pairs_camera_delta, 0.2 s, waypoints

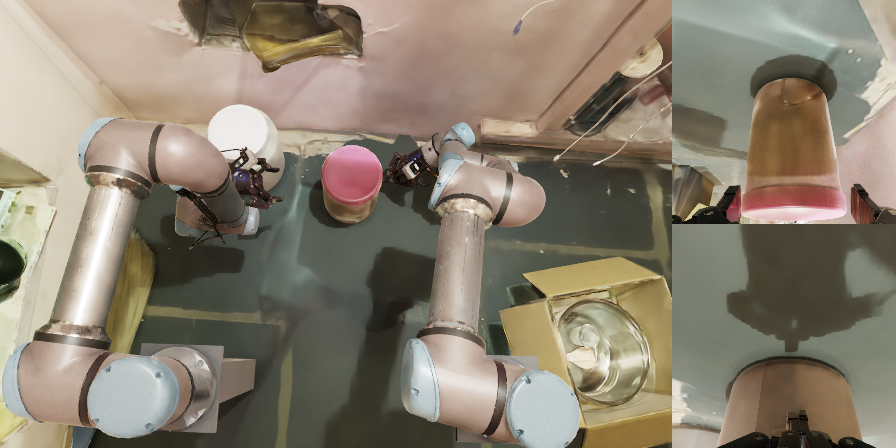R 170 -150 1617, -71 39 59, 30 92 -25, 2. L -166 -118 1434, 81 3 58, -15 -96 25, 87. Camera 1629, 0 -26 -97

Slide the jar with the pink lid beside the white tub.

R: position x=+0 y=+3 z=+3 rotation rx=-0.2 ry=+0.1 rz=-0.1 grip=+1 | L: position x=-1 y=+3 z=+3 rotation rx=-0.4 ry=-0.1 rz=-0.1 grip=-1
